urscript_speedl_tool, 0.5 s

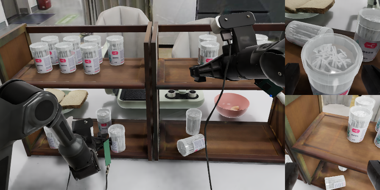R 154 249 542, -25 44 86, 96 -1 28, 83. L -201 547 676, -20 35 92, 98 1 21, 71. Camera 604, -2 50 86, 100 3 0

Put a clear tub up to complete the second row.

speedl(in_tool([0.000, 0.000, 0.000, 0.00, 0.00, 0.00]), a=5) # right
rq_move(0) # right
speedl(in_tool([-0.002, -0.001, 0.001, -0.01, 0.00, 0.01]), a=5) # left
rq_move(129) # left
